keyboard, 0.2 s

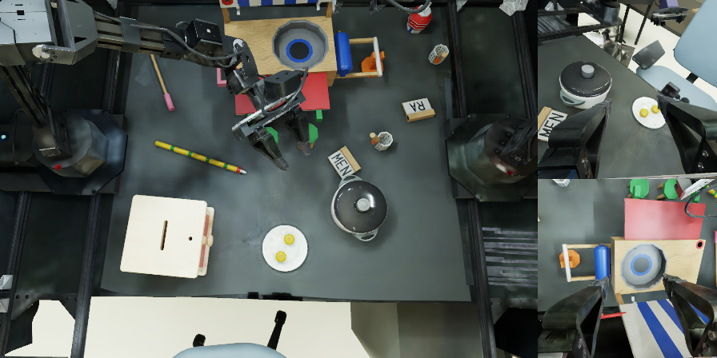R 143 535 428, -19 95 -24, -97 -23 -12, 59. L 44 641 188, 53 28 -80, -73 -33 -59, 49. Camera 818, -1 97 22, 100 1 0

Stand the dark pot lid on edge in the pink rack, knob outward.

L> d18 f8 s8 i3 e3 l1
